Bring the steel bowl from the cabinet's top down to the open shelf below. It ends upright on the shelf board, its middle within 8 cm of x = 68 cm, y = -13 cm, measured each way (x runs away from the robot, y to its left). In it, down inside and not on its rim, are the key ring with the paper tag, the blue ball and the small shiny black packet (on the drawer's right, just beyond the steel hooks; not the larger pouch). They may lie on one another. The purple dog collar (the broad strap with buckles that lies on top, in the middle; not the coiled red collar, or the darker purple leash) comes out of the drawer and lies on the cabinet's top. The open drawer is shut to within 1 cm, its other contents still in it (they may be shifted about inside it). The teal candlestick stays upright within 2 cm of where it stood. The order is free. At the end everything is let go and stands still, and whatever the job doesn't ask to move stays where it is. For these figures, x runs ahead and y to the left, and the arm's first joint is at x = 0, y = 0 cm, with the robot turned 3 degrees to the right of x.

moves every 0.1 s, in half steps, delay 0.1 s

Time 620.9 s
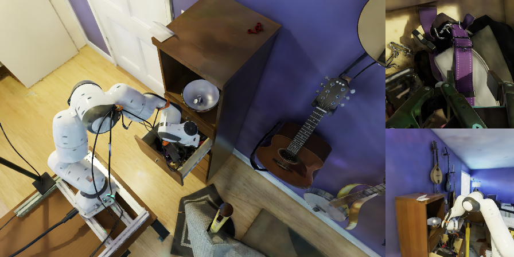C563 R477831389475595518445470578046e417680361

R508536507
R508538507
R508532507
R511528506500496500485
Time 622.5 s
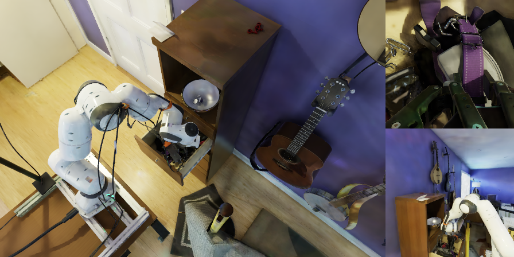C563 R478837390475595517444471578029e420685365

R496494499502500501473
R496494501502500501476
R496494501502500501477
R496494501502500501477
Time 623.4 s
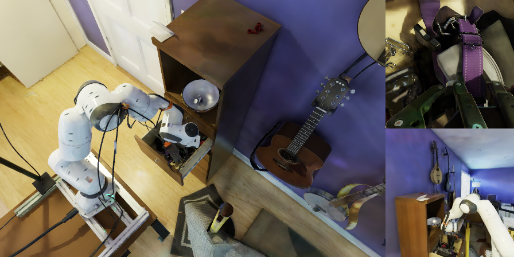C563 R478837391475595518444470577023e420684365

R496498499
hold
hold
hold
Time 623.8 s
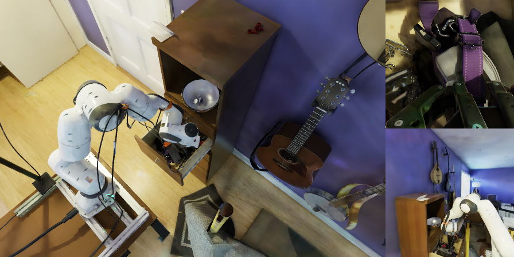C563 R477836391474595519444470577023e420684364

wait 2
R499468496
R498434495
R495394490
R490364486
R483348483496500499490
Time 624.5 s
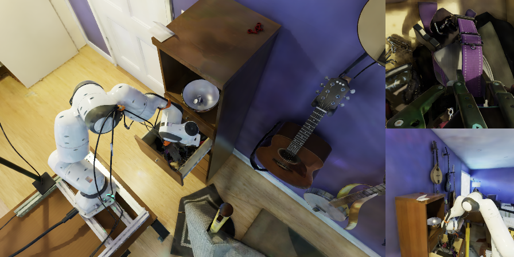C563 R478827390475595519443469576022e416678358

R476344483
R470342478496496494490
R467342475495494492490
R466340471497490486490
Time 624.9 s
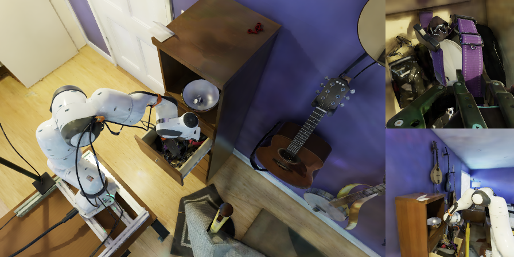C563 R477807388476595518440471575022e407670344

R465338468497488484490
R465336468498486482490
R467334469497484480490
R474334471496484475490
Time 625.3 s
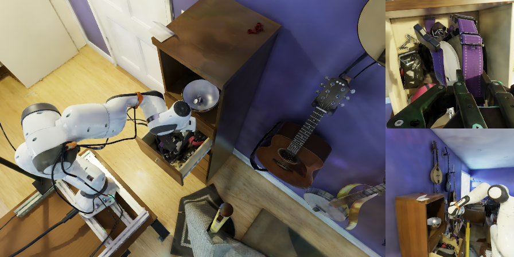C563 R474784384482597515432476569022e394665322

R479336475495482473490
R487338478493480472490
R494338483493480472490
R504336489492478469490
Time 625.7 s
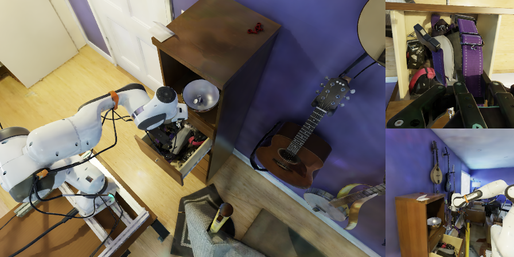C563 R470759382492599515421485560022e381666304

R511336493490478469490
R517336495491476467490
R518338498491474467490
R520338499490474469490
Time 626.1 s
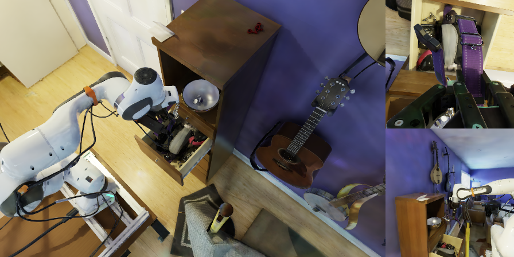C563 R469732381508599514412500548022e373670295

R522338499490472469490
R523336502490472469490
R521334506490472469490
R523334508490472469490
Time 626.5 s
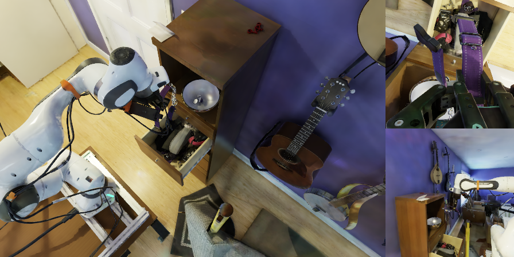C563 R469708381521597515408515535022e370671292

R522334510490472469490
R523334513490470469490
R525334513490470469490
R530336522489470466490
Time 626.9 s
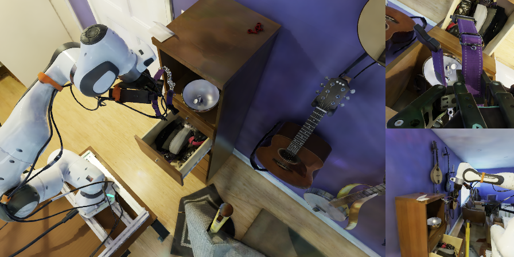C563 R469687381533593518407529522022e369672292

R538338531488468464490
R552358549488466464490
R566376564488466462490
R582408579488466462490
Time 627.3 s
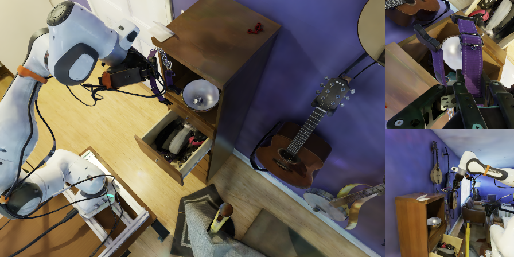C563 R470665382546586523411546505022e371671293

R592430591488466462490
R582456579490474469490
R583474581491476471490
R586484585494476470490
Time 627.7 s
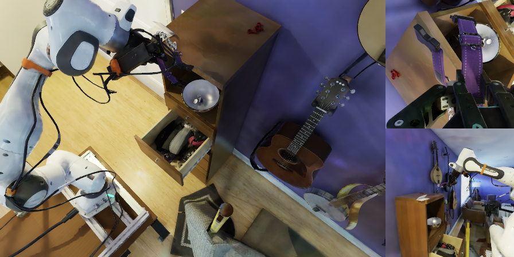C563 R478655391555578529420560490022e375669297

R582490583495476473490
R585500588494476470490
R584506590494474470490
R582510591494474470490
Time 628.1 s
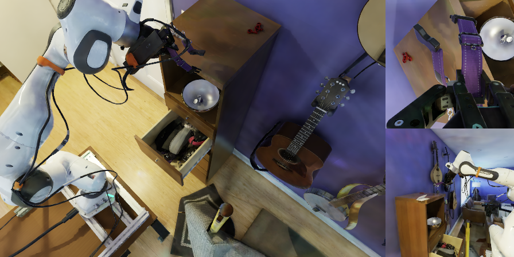C563 R488653400561571535431569480022e378667299

R581512593494474470490
R582512596495474468490
R579512593494474470490
R577518594494476470490
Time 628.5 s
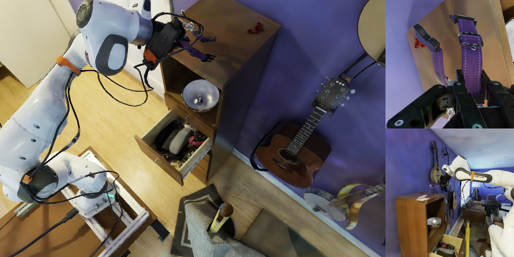C563 R497655410565563543444577471022e382666303

R577524594493476472490
R571528592494478475490
R566542588495482479490
R555552582497486484490
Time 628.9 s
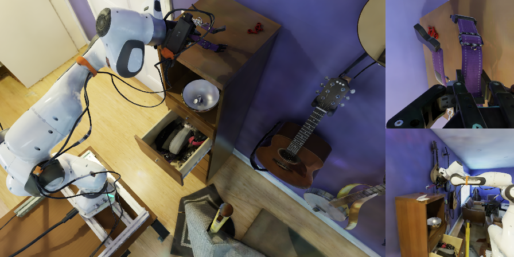C563 R507658419567556549458583464022e387665307

R547554575498490489490
R536546564498492493490
R528538557499494496490
R522532551501496496490
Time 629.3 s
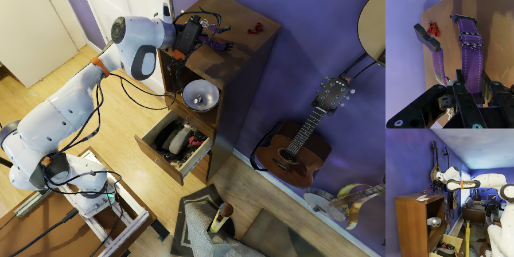C563 R513665426568553550463584461023e390665312

R518528545
R517528542
R515526540
R513524539
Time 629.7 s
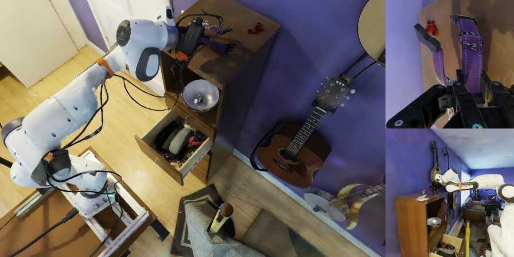C563 R515669428568553551464585461023e391664314

R513522539
R513522541
R513518539
R512516536
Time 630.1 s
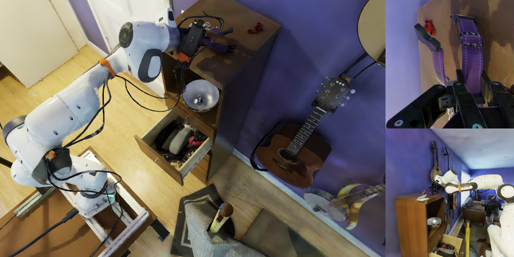C563 R516671429568552551464585461023e391664315

R509514533
R507514532
R507514532
R507514532
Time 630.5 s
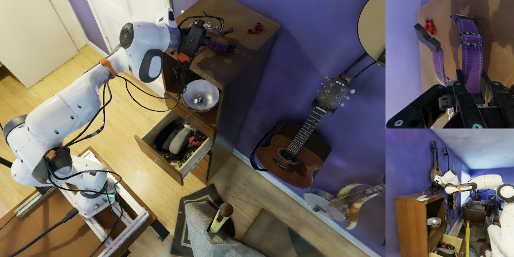C563 R516671430568552551465585461023e392664316

R506514530
R506512524
R505508515
R504506506
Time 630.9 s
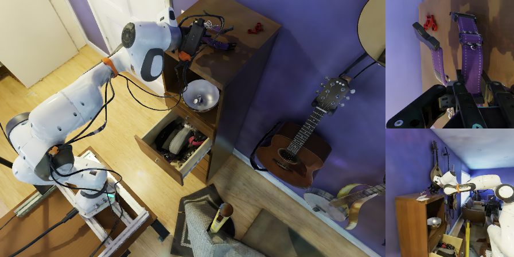C563 R517672433568551552466585461023e393664318

R502504501
R501504496
R500502494
R500502494
